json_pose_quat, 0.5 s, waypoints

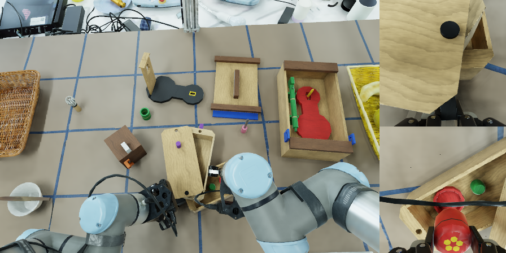R 341 -98 103, 23 -3 -97, 14 99 0, 45. L 271 79 21, 15 -43 -89, -95 -33 0, 18. Camera 174 -3 817, 41 3 -91, -3 -100 -4
{"right": {"position": [0.341, -0.098, 0.103], "rotation": [0.119, 0.071, 0.990, -0.006], "gripper": 0.045}, "left": {"position": [0.271, 0.079, 0.021], "rotation": [0.134, 0.792, -0.564, 0.191], "gripper": 0.018}}

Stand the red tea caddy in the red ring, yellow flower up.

{"right": {"position": [0.341, -0.098, 0.078], "rotation": [0.123, 0.072, 0.990, -0.010], "gripper": 0.005}, "left": {"gripper": 0.000}}
